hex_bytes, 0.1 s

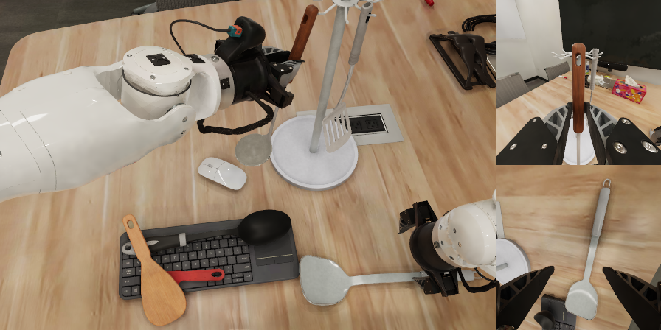R 281 694 266, -6 97 25, 19 26 -95, 82. L 67 445 482, 72 33 60, 64 -1 -77, 18. Camera 800, 0 84 55, 100 0 0

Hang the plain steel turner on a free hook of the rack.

80482782B7AD81D82200A800800800800800800FFF
